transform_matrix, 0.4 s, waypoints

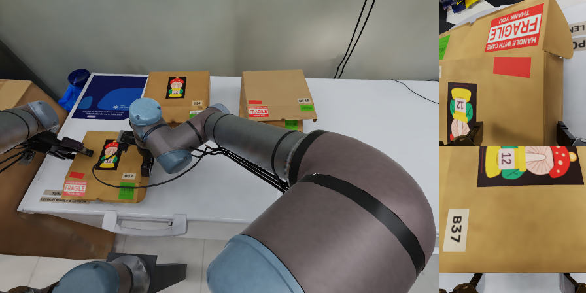R 382 288 78, 0 26 -97, 100 0 0, 88. L 383 528 93, 1 -58 -82, 0 82 -58, 88. Camera 75 2 750, 50 5 -87, 6 -100 -2
right matrix: 0.002 1.000 0.000 0.382 0.966 -0.002 0.257 0.288 0.257 0.000 -0.966 0.078; gripper: 0.088
left matrix: -1.000 0.005 0.007 0.383 0.000 0.816 -0.578 0.528 -0.009 -0.578 -0.816 0.093; gripper: 0.088

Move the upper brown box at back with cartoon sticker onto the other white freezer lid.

right matrix: -0.002 1.000 -0.001 0.384 0.965 0.002 0.264 0.288 0.264 0.000 -0.965 0.050
left matrix: -1.000 0.001 0.008 0.381 -0.004 0.811 -0.585 0.526 -0.007 -0.585 -0.811 0.065
